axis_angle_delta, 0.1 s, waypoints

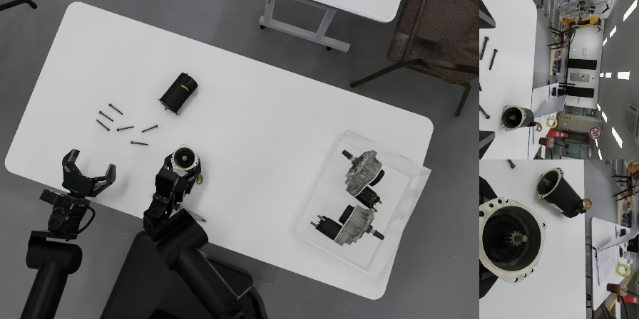R 475 86 65, 84 -1 -54, -1 -100 0, 62. L 405 318 106, 100 -1 -4, -1 -100 8, 107. Camera 430 -98 1156, 9 4 -99, 36 -93 0

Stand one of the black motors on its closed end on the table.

right position: -0.2 -0.3 -0.8; rotation: -0.34 0.92 0.20 0.5; gripper: 2.1
